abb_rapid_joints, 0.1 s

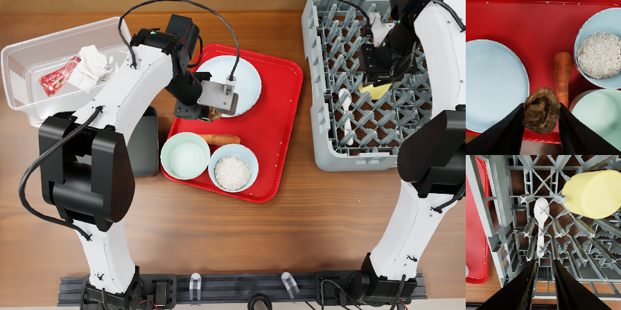R joints -4 129 126 -87 0 -5, 432 -284 160, -2 0 -100, -1 -100 0, 22. L joints -15 121 98 -63 21 86, 390 76 108, -4 -37 -93, -97 22 -4, 37. Camera 66 30 789, 30 -1 -95, -2 -100 0
T_ROB_R: MoveAbsJ [-4.3,129.1,126.5,-87.4,0.4,-5.2], vmax, fine, tool0;
T_ROB_R: g_MoveTo 21.9;
T_ROB_L: MoveAbsJ [-15.3,121.1,98.3,-63.1,21.2,86.4], vmax, fine, tool0;
T_ROB_L: g_MoveTo 36.7;

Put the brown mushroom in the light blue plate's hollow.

T_ROB_R: g_MoveTo 22.2;
T_ROB_L: MoveAbsJ [-16.8,129.1,106.5,-63.6,21.0,78.9], vmax, fine, tool0;
T_ROB_L: g_MoveTo 34.6;
